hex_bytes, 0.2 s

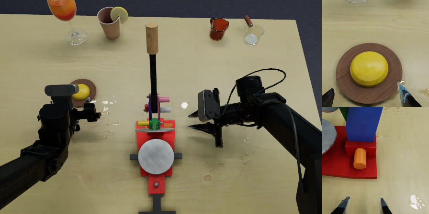R 90 708 284, -87 50 3, 3 0 100, 29. L -254 706 347, -2 52 86, 100 0 3, 68. Camera 746, 0 91 42, 100 0 0

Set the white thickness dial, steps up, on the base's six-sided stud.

7C58536D77A172A828639800800800800800800380
